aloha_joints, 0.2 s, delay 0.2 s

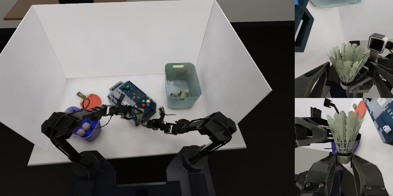R joints 37 -4 70 145 55 -99, 212 0 208, 37 89 -26, 24 -36 -90, 23. L joints -21 4 47 -94 60 59, 252 2 222, 1 -93 -36, -22 -35 91, 69. Camera -186 -22 1054, 55 -3 -83, -6 -100 0
[-0.359, 0.065, 0.824, -1.632, 1.044, 1.037, 0.98, 0.649, -0.067, 1.217, 2.536, 0.952, -1.731, 0.33]

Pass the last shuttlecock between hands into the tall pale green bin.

[-0.321, 0.041, 0.837, -1.604, 1.060, 1.025, 1.00, 0.603, -0.115, 1.250, 2.478, 0.956, -1.699, 0.13]
